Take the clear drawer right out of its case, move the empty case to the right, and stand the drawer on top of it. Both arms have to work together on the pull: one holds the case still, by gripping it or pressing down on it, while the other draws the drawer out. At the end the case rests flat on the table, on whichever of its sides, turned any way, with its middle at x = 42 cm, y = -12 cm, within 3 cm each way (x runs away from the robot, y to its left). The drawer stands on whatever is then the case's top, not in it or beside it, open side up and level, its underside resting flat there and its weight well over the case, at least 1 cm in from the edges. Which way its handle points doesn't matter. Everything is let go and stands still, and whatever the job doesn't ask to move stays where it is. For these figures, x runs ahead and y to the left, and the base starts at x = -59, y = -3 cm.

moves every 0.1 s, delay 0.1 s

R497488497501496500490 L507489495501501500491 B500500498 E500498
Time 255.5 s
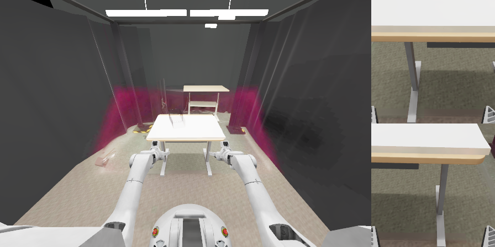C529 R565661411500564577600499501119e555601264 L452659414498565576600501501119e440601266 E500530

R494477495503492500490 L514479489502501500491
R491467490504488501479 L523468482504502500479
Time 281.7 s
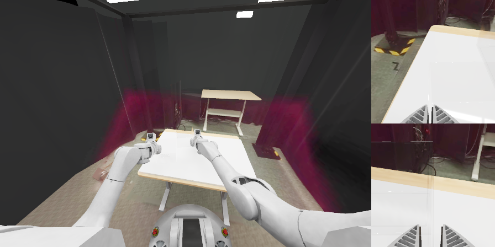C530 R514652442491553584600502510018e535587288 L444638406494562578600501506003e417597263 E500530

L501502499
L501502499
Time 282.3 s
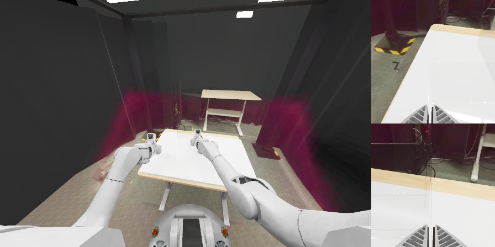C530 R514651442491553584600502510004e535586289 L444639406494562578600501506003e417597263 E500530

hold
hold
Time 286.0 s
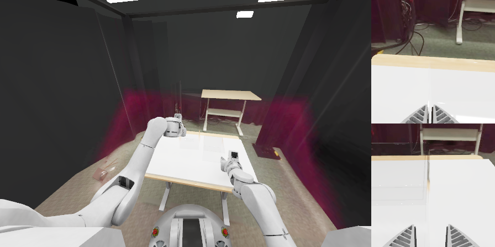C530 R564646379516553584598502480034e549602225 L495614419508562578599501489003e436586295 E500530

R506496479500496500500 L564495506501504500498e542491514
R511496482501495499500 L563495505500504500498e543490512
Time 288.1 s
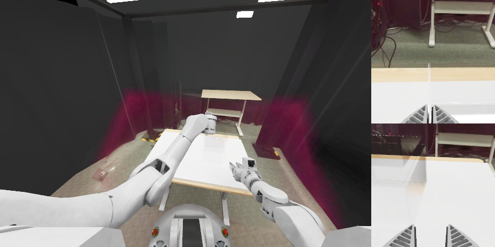C530 R572643368505550586600502494034e561598211 L537613422515562577598501480003e459577304 E500530

L497510499
L498509499
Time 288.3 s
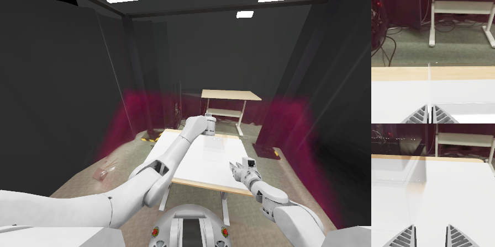C530 R572643368505550586600502494034e561598211 L536615422515562577598501480003e459577304 E500530

L498508499
L498508499
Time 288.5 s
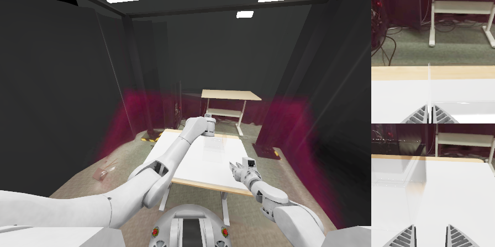C530 R572643368505550586600502494034e561598211 L536616422515561577598501480003e458578304 E500530

L498508499
L498508499
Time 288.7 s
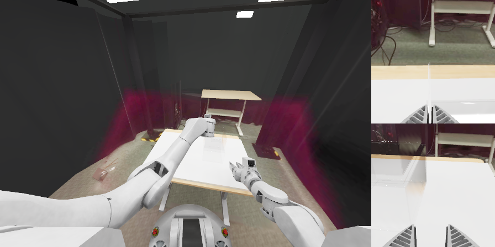C530 R572643368505550586600502494034e561598211 L536617422515561577598501480003e458578303 E500530

L498508499
L499506499
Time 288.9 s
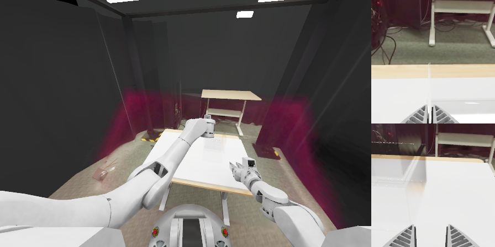C530 R572643368505550586600502494034e561598211 L536618422515561577598501480003e458578303 E500530

L499505499
L499503499
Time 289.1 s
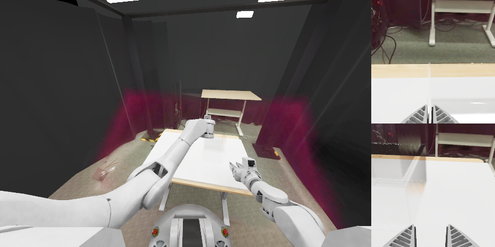C530 R572643368505550586600502494034e561598211 L536618422515561577598501480003e458578303 E500530

L499503499
L499503500
L499503499
L499502500
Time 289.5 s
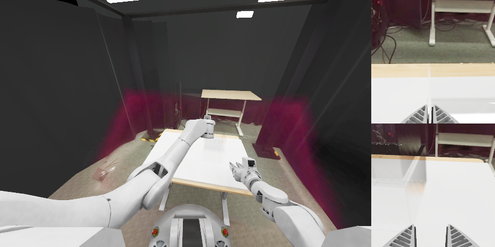C530 R572643368505550586600502494034e561598211 L536618422515562577598501480003e458578303 E500530

L499502500
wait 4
L500500499500500500514
L500500499500500500513
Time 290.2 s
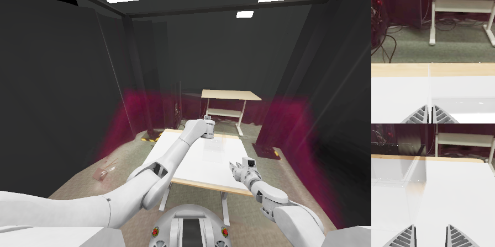C530 R572643368505550586600502494034e561598211 L536619422515562577598501480004e458578303 E500530

L500500499500500500510
hold
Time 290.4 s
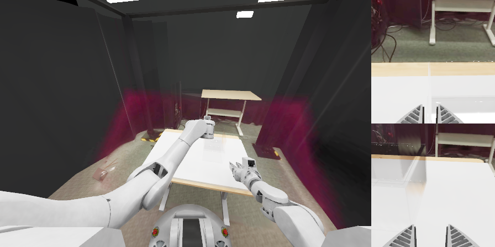C530 R572643368505550586600502494034e561598211 L536619422515562577598501480014e458578303 E500530

hold
hold
L500500500500500500520
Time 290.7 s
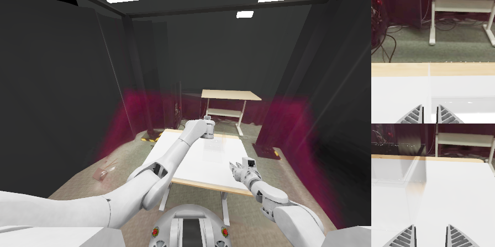C530 R572643368505550586600502494034e561598211 L536619422515562577598501480014e458578303 E500530

L500500500500500500520
L500500500500500500510
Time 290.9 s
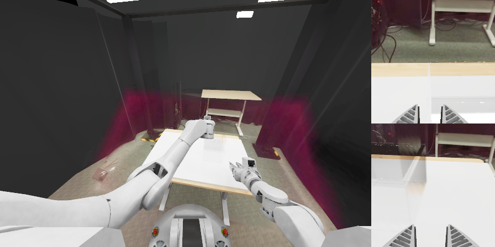C530 R572643368505550586600502494034e561598211 L536619422515562577598501480028e458578303 E500530

hold
hold
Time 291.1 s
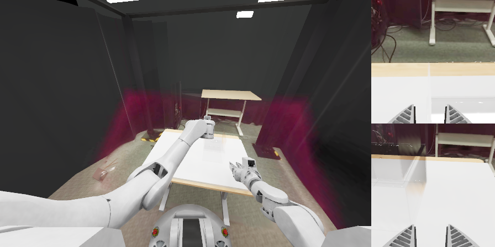C530 R572643368505550586600502494034e561598211 L536619422515562577598501480033e458578303 E500530

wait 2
L500496498
L499493496
L499482489502500499500
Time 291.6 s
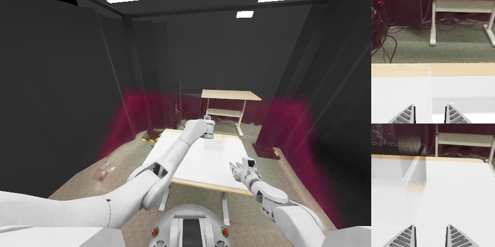C530 R572643368505550586600502494034e561598211 L535618421515562577598502480033e458579303 E500530

L498473483504500498500
L495468480505501498500
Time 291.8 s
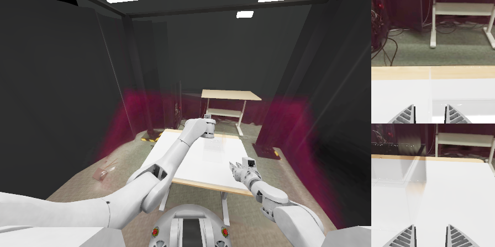C530 R572643368505550586600502494034e561598211 L535611418516559579598501480033e457581300 E500530

L492466481506500498500
L489467484508500498500e498517480
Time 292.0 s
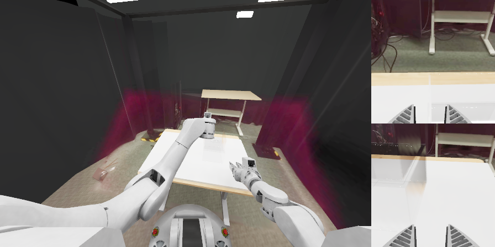C530 R572643368505550586600502494034e561598211 L534606415516556581598501480033e456584298 E500530

L489470486508500498500e496517479
L493486491504500499500
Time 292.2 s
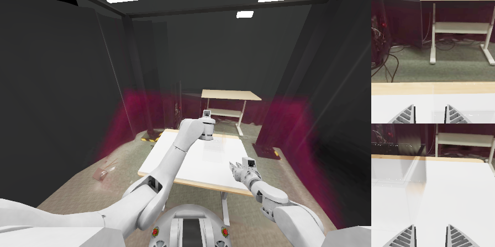C530 R572643368505550586600502494034e561598211 L532599412517551585598501480033e456587294 E500530

L497497497
hold
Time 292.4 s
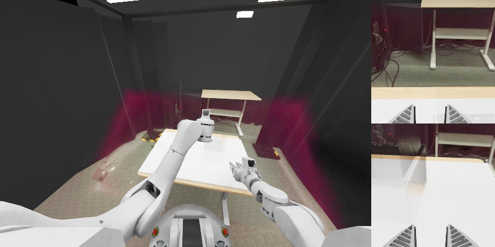C530 R572643368505550586600502494034e561598211 L530596411517549586598501480033e455588292 E500530

hold
hold
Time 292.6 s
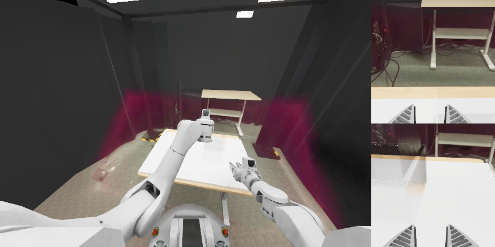C530 R572643368505550586600502494034e561598211 L530596411517549586598501480033e455588292 E500530

hold
hold
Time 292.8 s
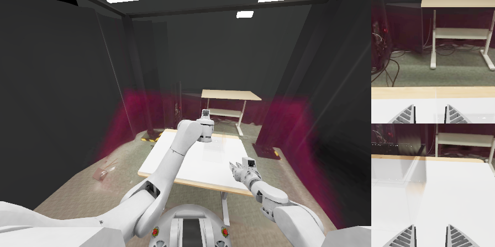C530 R572643368505550586600502494034e561598211 L530596411517549586598501480033e455588292 E500530

hold
hold
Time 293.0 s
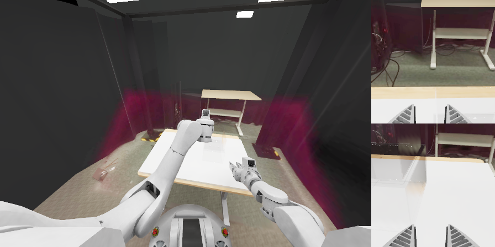C530 R572643368505550586600502494034e561598211 L530596411517549586598501480033e455588292 E500530

hold
hold
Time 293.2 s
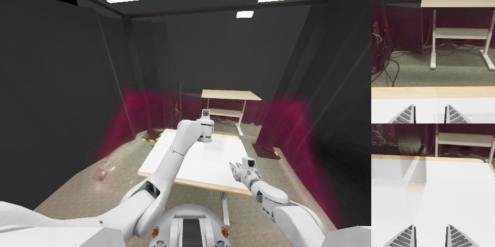C530 R572643368505550586600502494034e561598211 L530596411517549586598501480033e455588292 E500530

hold
hold
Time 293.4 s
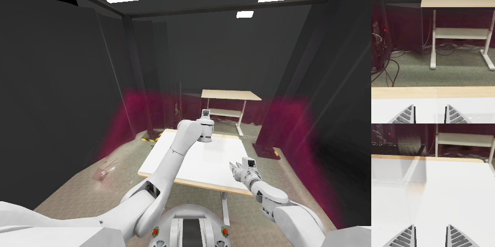C530 R572643368505550586600502494034e561598211 L530596411517549586598501480033e455588292 E500530

hold
hold
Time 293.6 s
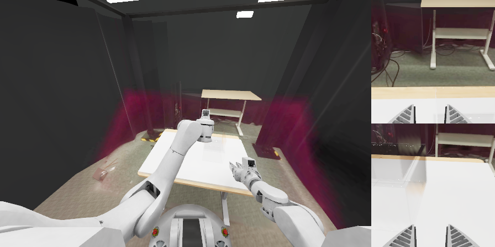C530 R572643368505550586600502494034e561598211 L530596411517549586598501480033e455588292 E500530

done
